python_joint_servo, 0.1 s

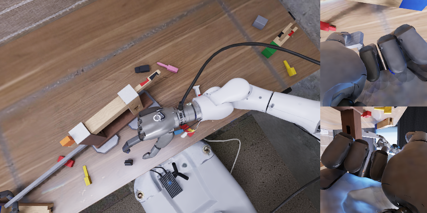R joints -19 -40 -63 -74 -33 52 -19, 418 65 134, -30 79 -53, -74 -54 -40, 44, tips -25 -137 238, -22 -186 238, -4 -138 138, 19 -142 130, 32 -145 124. L joints 53 73 26 -58 1 -48 -4, 500 456 96, 11 -50 -86, 98 19 2, 10, tips -43 156 224, -42 172 225, -18 138 131, 4 142 127, 22 145 123. Camera 386 2 768, 18 -11 -98, -54 -84 0
right.servo_j([-0.338, -0.695, -1.099, -1.298, -0.583, 0.911, -0.340])
right.gripper.move(0.044)
right.move_thumb(-0.025, -0.137, 0.238)
right.move_index(-0.022, -0.186, 0.238)
right.move_middle(-0.004, -0.138, 0.138)
right.move_ring(0.019, -0.142, 0.130)
right.move_little(0.032, -0.145, 0.124)
left.servo_j([0.925, 1.271, 0.448, -1.016, 0.011, -0.831, -0.068])
left.gripper.move(0.010)
left.move_thumb(-0.043, 0.156, 0.224)
left.move_index(-0.042, 0.172, 0.225)
left.move_middle(-0.018, 0.138, 0.131)
left.move_ring(0.004, 0.142, 0.127)
left.move_little(0.022, 0.145, 0.123)

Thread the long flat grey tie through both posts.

right.gripper.move(0.046)
right.move_index(-0.022, -0.186, 0.237)
left.servo_j([0.923, 1.269, 0.451, -1.013, 0.012, -0.830, -0.071])
left.gripper.move(0.000)
